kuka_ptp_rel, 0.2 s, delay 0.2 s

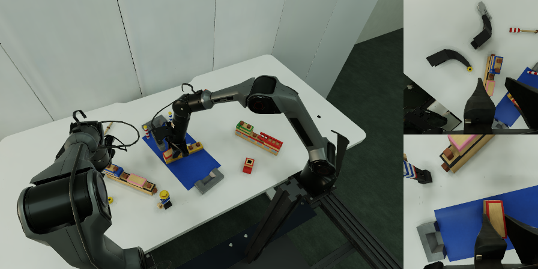R joints 42 132 -98 12 49 -55, 338 48 49, 0 27 -96, 100 -2 -1, 31. L joints -9 88 -52 10 46 -64, 308 289 155, 23 9 -97, 74 -66 11, 50. Camera -179 207 804, 55 -30 -78, -48 -88 0

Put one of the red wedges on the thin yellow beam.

R: GRIP(0.0)
L: GRIP(50.0)
